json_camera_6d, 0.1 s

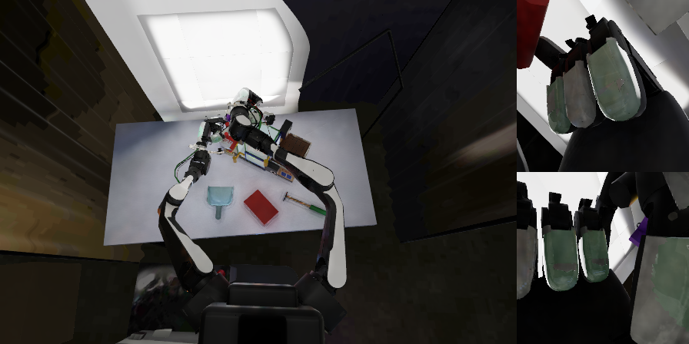R -10 -218 1050, 0 35 94, 27 90 -34, 17, tips 45 98 72, 49 55 76, 24 79 11, 36 79 -5, 51 78 -21. L -135 -205 1177, 83 -44 -34, -30 -87 38, 17, tips 21 -97 66, 22 -52 69, 16 -78 7, 32 -76 -5, 50 -74 -17. Camera 1191, 1 -35 -94
{"right": {"position": [-0.010, -0.218, 1.050], "rotation": [0.962, -0.254, 0.101, 0.273, 0.901, -0.338], "gripper": 0.017, "thumb": [0.045, 0.098, 0.072], "index": [0.049, 0.055, 0.076], "middle": [0.024, 0.079, 0.011], "ring": [0.036, 0.079, -0.005], "little": [0.051, 0.078, -0.021]}, "left": {"position": [-0.135, -0.205, 1.177], "rotation": [0.465, 0.214, 0.859, -0.302, -0.874, 0.381], "gripper": 0.017, "thumb": [0.021, -0.097, 0.066], "index": [0.022, -0.052, 0.069], "middle": [0.016, -0.078, 0.007], "ring": [0.032, -0.076, -0.005], "little": [0.050, -0.074, -0.017]}}

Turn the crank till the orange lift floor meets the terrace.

{"right": {"position": [-0.010, -0.218, 1.050], "rotation": [0.961, -0.257, 0.102, 0.276, 0.900, -0.338], "gripper": 0.000, "thumb": [0.045, 0.098, 0.072], "index": [0.049, 0.055, 0.076], "middle": [0.024, 0.079, 0.011], "ring": [0.036, 0.079, -0.005], "little": [0.051, 0.078, -0.021]}, "left": {"position": [-0.136, -0.213, 1.177], "rotation": [0.584, 0.228, 0.779, -0.299, -0.832, 0.467], "gripper": 0.000, "thumb": [0.021, -0.097, 0.066], "index": [0.022, -0.052, 0.069], "middle": [0.016, -0.078, 0.007], "ring": [0.032, -0.076, -0.005], "little": [0.050, -0.074, -0.017]}}
